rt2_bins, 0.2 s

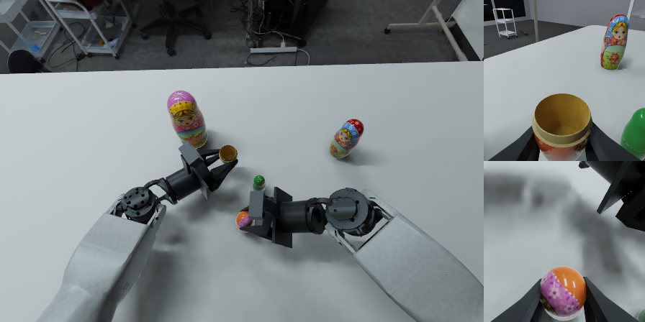R 364 -4 52, 9 81 -57, 99 -10 1, 33. L 504 34 67, 57 -81 -13, -82 -57 0, 36. Camera 254 -10 559, 44 3 -90, -1 -100 -3

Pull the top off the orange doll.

0 127 129 120 128 128 128 121 128 128 128 128 128 128 182
